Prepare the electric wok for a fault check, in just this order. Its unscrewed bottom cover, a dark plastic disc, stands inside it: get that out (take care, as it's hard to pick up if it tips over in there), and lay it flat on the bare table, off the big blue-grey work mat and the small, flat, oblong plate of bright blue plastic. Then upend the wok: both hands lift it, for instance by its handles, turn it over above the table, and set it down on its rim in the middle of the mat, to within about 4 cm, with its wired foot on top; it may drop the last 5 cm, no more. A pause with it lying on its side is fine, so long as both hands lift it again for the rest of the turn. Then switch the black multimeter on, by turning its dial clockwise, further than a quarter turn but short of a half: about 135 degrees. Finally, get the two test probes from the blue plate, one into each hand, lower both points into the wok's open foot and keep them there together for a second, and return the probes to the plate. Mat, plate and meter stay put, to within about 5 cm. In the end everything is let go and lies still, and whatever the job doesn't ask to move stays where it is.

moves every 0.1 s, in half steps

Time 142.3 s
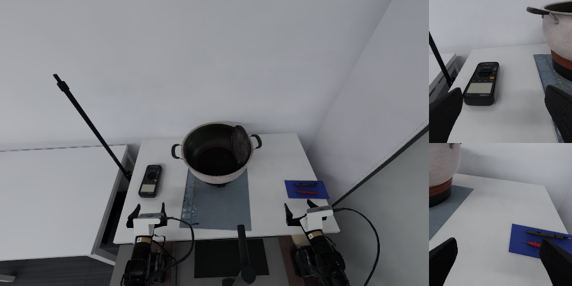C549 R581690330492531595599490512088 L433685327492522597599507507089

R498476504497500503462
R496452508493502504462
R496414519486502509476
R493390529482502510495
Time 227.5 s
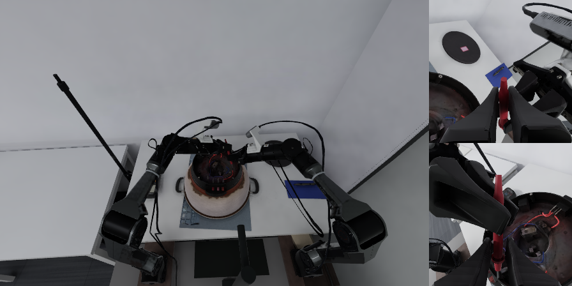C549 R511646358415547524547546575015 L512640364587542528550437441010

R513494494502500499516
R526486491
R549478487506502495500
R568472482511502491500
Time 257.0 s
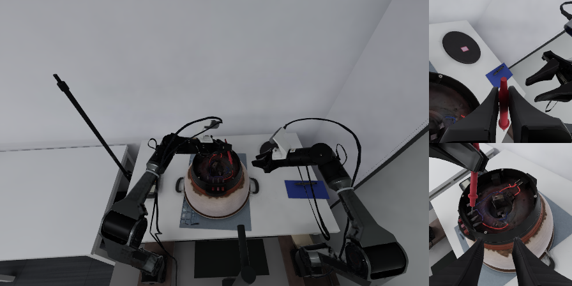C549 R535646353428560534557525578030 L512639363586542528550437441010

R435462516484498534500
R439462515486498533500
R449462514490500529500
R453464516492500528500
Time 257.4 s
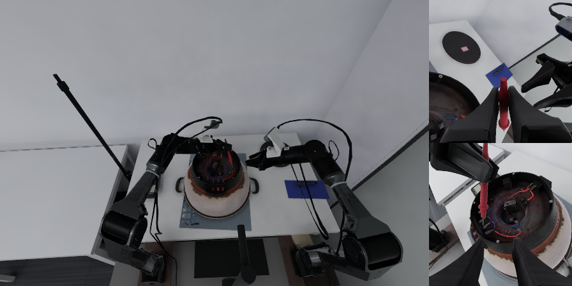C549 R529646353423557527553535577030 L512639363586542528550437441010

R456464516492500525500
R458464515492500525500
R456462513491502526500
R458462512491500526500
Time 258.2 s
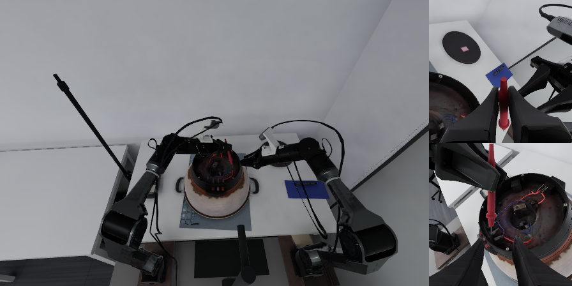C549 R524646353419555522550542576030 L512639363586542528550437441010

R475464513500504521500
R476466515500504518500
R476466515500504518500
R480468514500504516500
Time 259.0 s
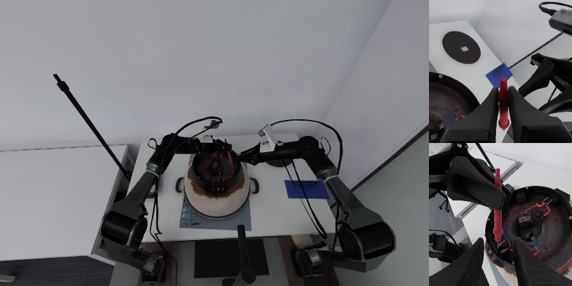C549 R521642355416548523547546575030 L512639363586542528550437441010

hold
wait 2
R490504503
R480508507
R471512512503500500500
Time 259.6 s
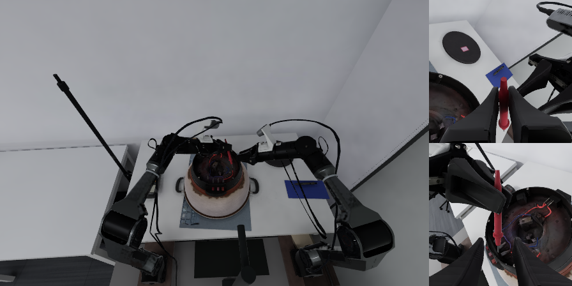C549 R519642355415548523547547575030 L512639363586542528550437441010

R469514510
R474512509
R478510508
R487508506
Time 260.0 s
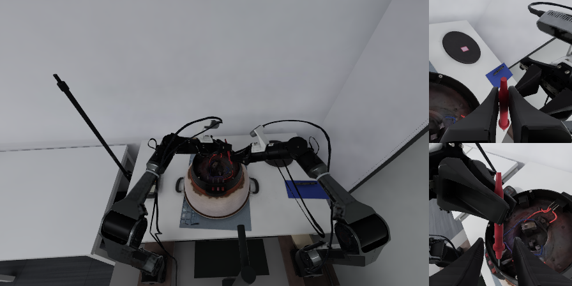C549 R515645357415548523547547575030 L512639363586542528550437441010

R488506505
R488504505
R487504503
R487504503
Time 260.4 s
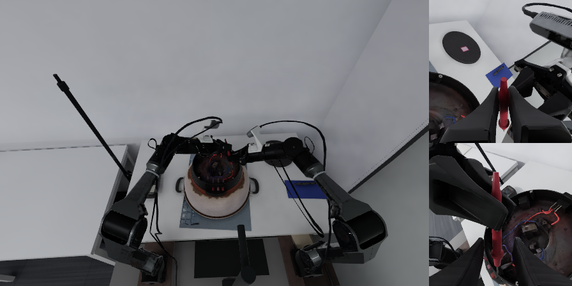C549 R512646357415548523547547575030 L512639363586542528550437441010

R491500502
R496498501
R500496500
R502494499
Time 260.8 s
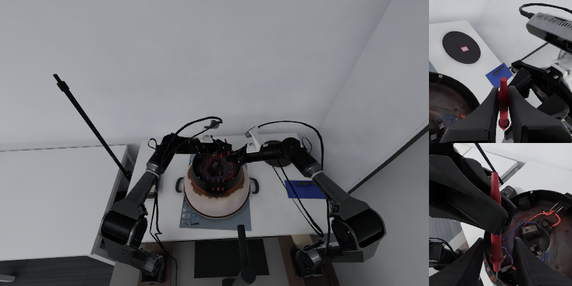C549 R511647358415548523547547575030 L512639363586542528550437441010

R502494499
R502494499
R502496499
R502496499
R502496499
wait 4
R502498499502500499470
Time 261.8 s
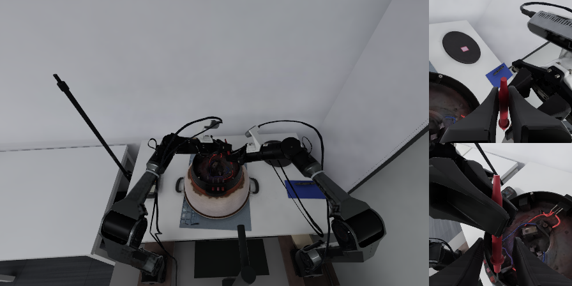C549 R511646358415548523547546575023 L512639363586542528550437441010

R502498499502500499470
R502500499500500500485
R502500499500502500492
R502500499500502500492
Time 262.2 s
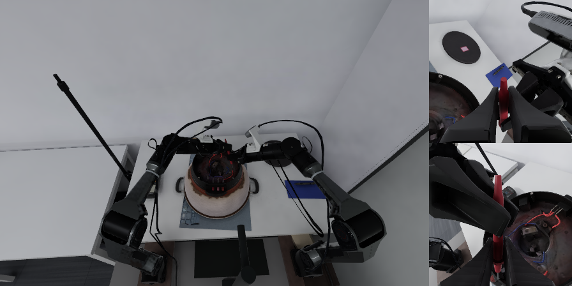C549 R511646358416548523547546575009 L512639363586542528550437441010

R502500499500502500492
hold
hold
hold
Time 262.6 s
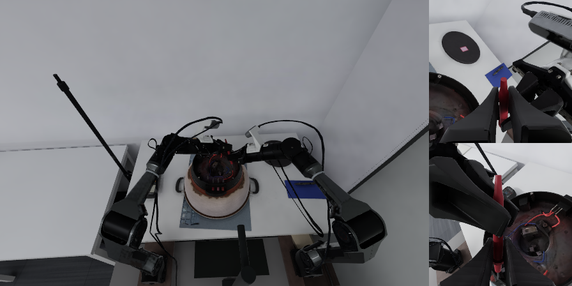C549 R511646358416548524547546575009 L512639363587542528550437440010

hold
hold
hold
L498502501500500500526
L497500500500500500526
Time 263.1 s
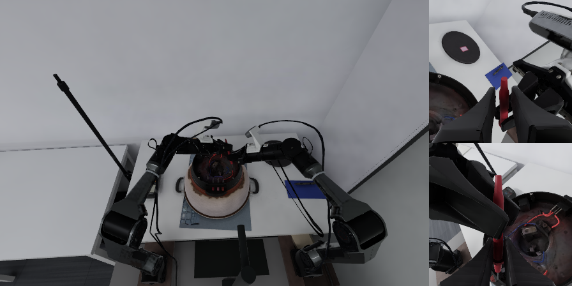C549 R511646358416548524548545575009 L512639363587542528550437440025

L485494497500500500518
L472488492
R503504500 L449482486
R503504500 L429476481502498499500
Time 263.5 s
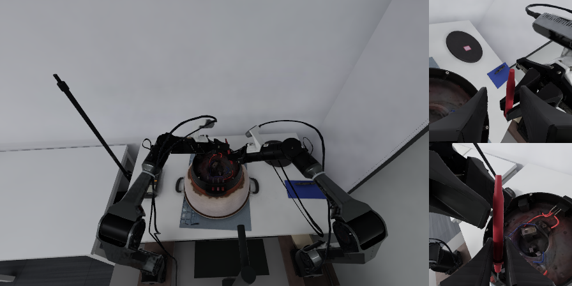C549 R511646358416548525548545575009 L506638363586542529551437442034

R503504500 L445480484
R518504500494508500492 L443486491504496499500
R536504499490514498492 L435494497504496499500
R537504500490516498492 L439498499504496499500
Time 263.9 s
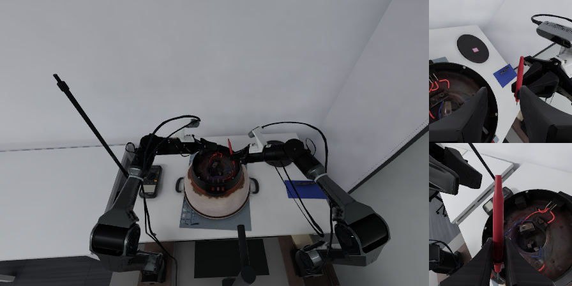C549 R514646358417549527551548572009 L494636363584542534554438443034

R555506500487524498492 L452498502504496499500
R571510500483532496492 L466498500503498497500
R585514502479540497492 L482500497
R586516503479542497492 L493500495
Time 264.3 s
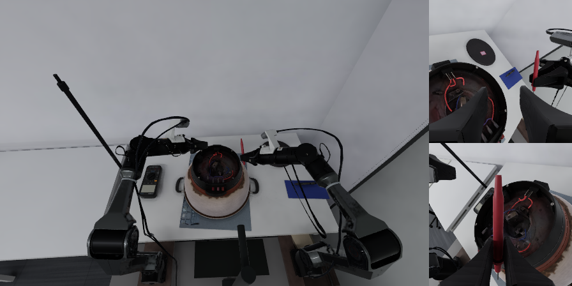C549 R526646357423552537563553557009 L488635364583541538556439444034

R586522506479544497492 L503500495
R585526507477544498492 L505500493
R583528508479544500492 L506500495
R584530510479544500492 L506500495
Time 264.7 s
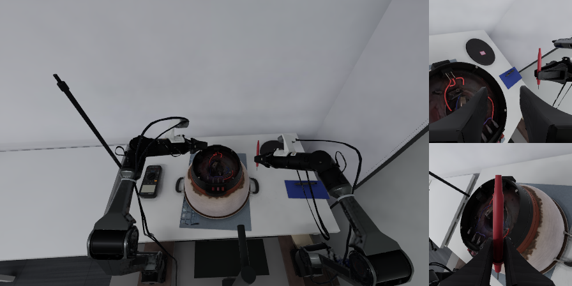C549 R538648356432556547573558537009 L488635363583541537555439443034

R581534510479544500492 L505500496
R581536510479546500492
R580540511479544500492
R580540514479546500492
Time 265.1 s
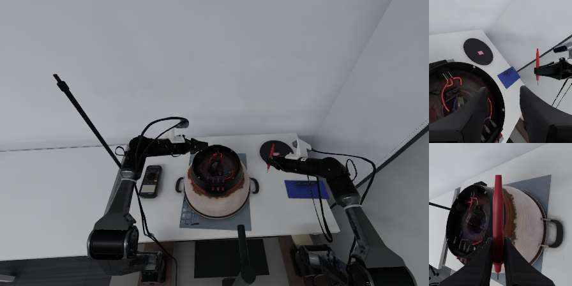C549 R551652356445562556578562508009 L488635363584540536554438443034

R580542514479546500492
R580544514479546500492
R581546515477546501492
R579548517477546501492
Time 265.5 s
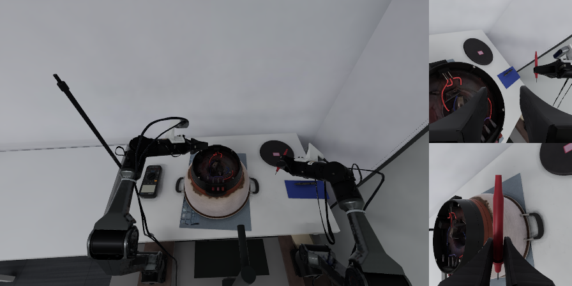C549 R562658355457568560575564481009 L488635363584540536554438443034

R579550517477544501492
R580552514477544501492
R578556515476544499492
R577560514474544501492
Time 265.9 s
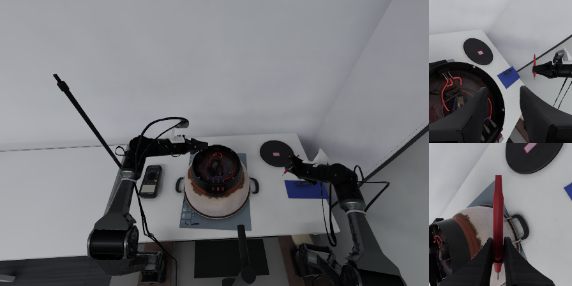C549 R573664355468574560565563457009 L488635363584540536554438443034

R577564514473542499492
R578570515470542499492
R575574515469540500492
R574574513469540500492
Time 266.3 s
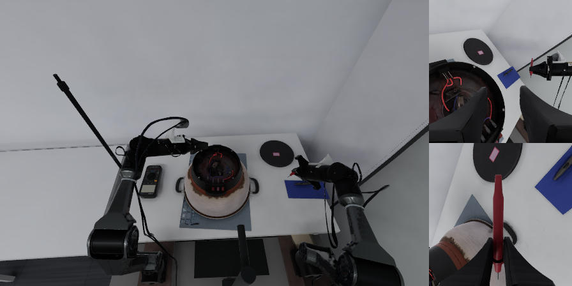C549 R582672356478581554550557435009 L488635363584540536554438443034

R573578512467540499492
R572580508467538499492
R570584506466538497492
R569586504465536498492
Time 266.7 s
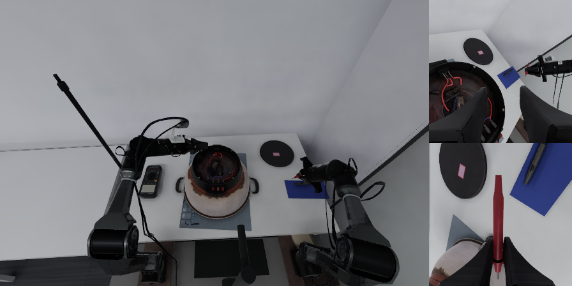C549 R590682357485588544531547417009 L488635363584540536554438443034

R566588504463536497492
R565588503462534495492
R562588502462532493492
R562588502462530493492
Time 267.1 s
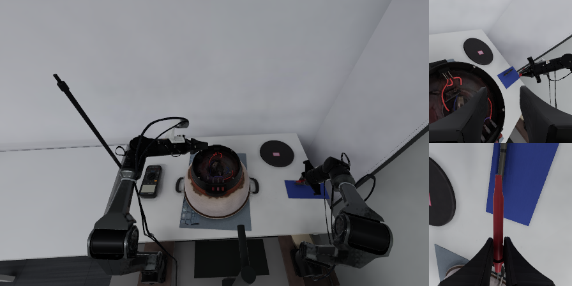C549 R597695357490595528511529405009 L488635363584540536554438443034

R559590502463530490492
R555590500463528490492
R544566497473516489492
R537560495475512489492
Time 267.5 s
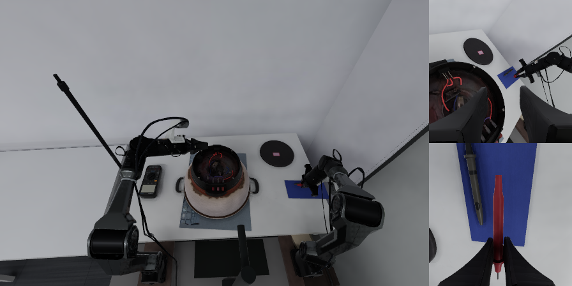C549 R602707358493599514494514401009 L488635363584540536554438443034

R535556494477508488492
R533556493477508488492
R529544491480502488492
R524538491484498487492
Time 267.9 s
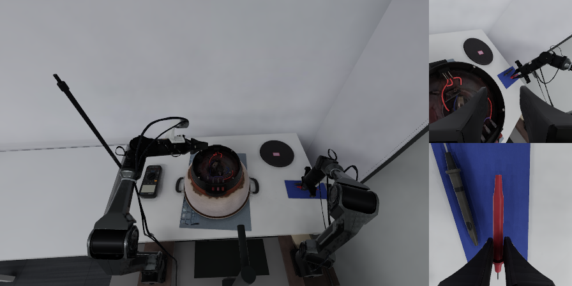C549 R605715358495600506486506401009 L488635363584540536554438443034

R521532490488494489492
R519530489488494489492
R518530487487494490492
R518528485487492490492
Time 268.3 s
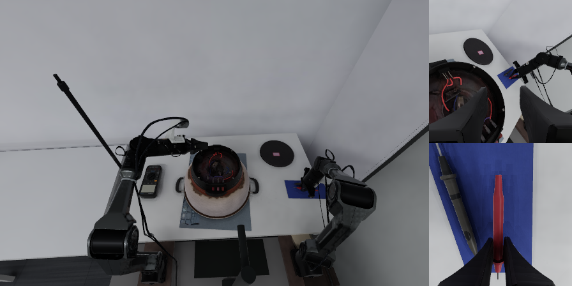C549 R605718359496600505484504401009 L488635363584540536554438443034

R516526484488492492492
R517526486489490491492
R516524484489490491492
R514520483489490491492
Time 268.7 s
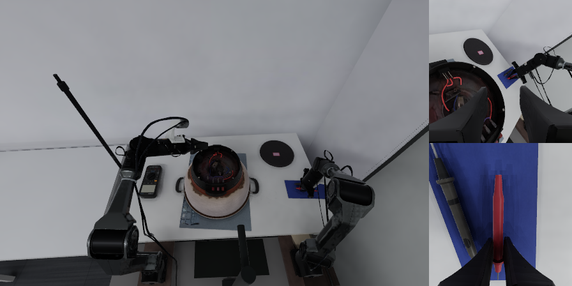C549 R606720360496600505484504401009 L488635363584540536554438443034

R513514481491490492492
R513512478491490492492
R512512477488490492492
R512512477488490492492
